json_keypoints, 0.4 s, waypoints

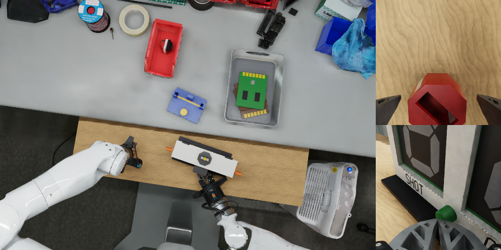R 315 -42 -118, 72 55 -43, 60 -80 0, 0. L 327 252 -105, 0 0 -100, -96 28 0, 67. Camera 419 25 1004, 6 1 -100, 15 -99 0
{"right": {"points": [228.6, -107.6, -66.3, 308.8, -34.2, -118.0, 320.9, -50.2, -118.1]}, "left": {"points": [326.8, 252.0, 15.1, 285.3, 263.7, -105.0, 368.5, 239.4, -104.9]}}

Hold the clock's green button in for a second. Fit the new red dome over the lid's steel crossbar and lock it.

{"right": {"points": [233.2, -108.1, -64.8, 314.2, -35.0, -115.8, 326.2, -51.0, -115.7]}, "left": {"points": [327.3, 251.4, 14.5, 317.8, 253.7, -105.6, 337.0, 248.1, -105.5]}}
